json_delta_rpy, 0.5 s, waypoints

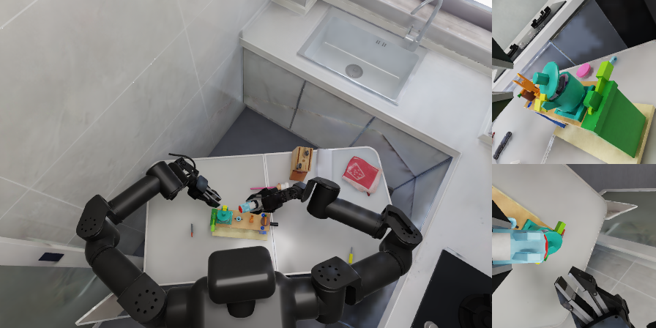R 315 -58 277, -4 77 -63, 94 25 25, 36. L 346 83 262, -49 -66 -57, 82 -14 -55, 24. Camera 76 -20 1373, 35 -2 -93, -8 -100 0

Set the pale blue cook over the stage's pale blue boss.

{"right": {"position": {"x": -2.1, "y": 29.9, "z": 3.1}, "rotation": {"roll": 8.5, "pitch": 17.5, "yaw": -8.3}, "grip": 0.21}, "left": {"position": {"x": -6.8, "y": -0.7, "z": 41.5}, "rotation": {"roll": -16.7, "pitch": -5.3, "yaw": 10.9}, "grip": 0.47}}
